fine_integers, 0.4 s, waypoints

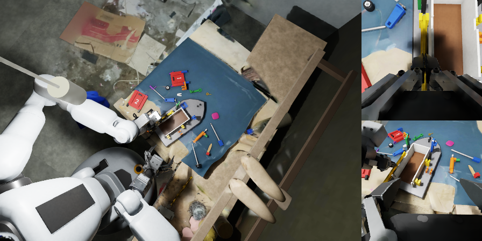R 390 -16 171, 71 29 -64, 37 -93 0, 98. L 459 142 52, 51 -1 -86, -1 -100 0, 5. Camera 463 -40 1087, 8 11 -99, 81 -59 0
39033,-1623,17099,-26566,-5165,-12501,9840,45866,14189,5160,30230,-109,8350,483

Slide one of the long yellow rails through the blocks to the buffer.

39033,-1622,17103,-26567,-5158,-12497,9840,47189,14274,5172,30250,-93,8365,0
